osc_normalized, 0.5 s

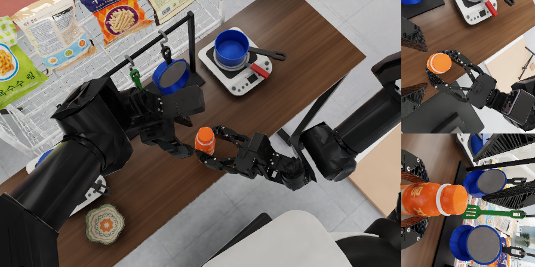R 394 -148 88, 86 34 -37, 37 -93 0, 49. L 394 -119 186, -26 -40 -88, -83 56 -1, 55. Camera 174 47 1040, 24 -21 -95, -66 -75 0

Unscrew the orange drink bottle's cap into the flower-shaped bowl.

[-0.004, 0.005, -0.058, 0.000, 0.000, 0.000, 0.88, 0.001, -0.078, -0.006, 0.032, 0.002, -0.079, -0.18]
